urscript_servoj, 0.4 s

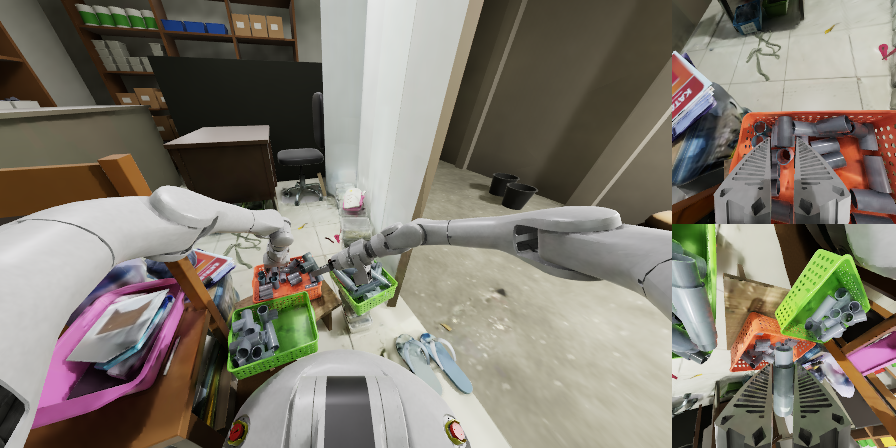R joints 28 -37 -106 -83 -88 20 -17, 569 94 197, 21 76 -62, -79 50 34, 36. L joints -36 21 133 -53 -156 19 45, 674 308 95, 33 31 -89, 36 -91 -19, 42. Base. Camera 39 23 759, 84 0 -54, 0 -100 0
servoj([0.4837, -0.6502, -1.8547, -1.4465, -1.5408, 0.3444, -0.2973]) # right
rq_move(178) # right
servoj([-0.6345, 0.3682, 2.3250, -0.9172, -2.7176, 0.3237, 0.7842]) # left
rq_move(166) # left
set_base([0.000, 0.000, 0.0000])

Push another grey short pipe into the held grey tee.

rq_move(255) # right
servoj([-0.5876, 0.3155, 2.3213, -0.7843, -2.7191, 0.3874, 0.7591]) # left
rq_move(163) # left
